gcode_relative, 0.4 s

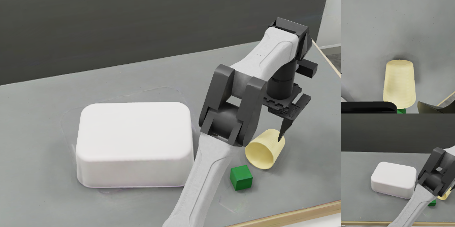R 148 -392 98, -1 -3 -100, -95 -31 2, 71. Camera -399 288 971, 58 -43 -70, -60 -80 0

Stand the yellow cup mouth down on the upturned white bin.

G91 G1 X0.3 Y0.0 Z-0.1 A-0.1 B-0.1 C0.0 S71.3
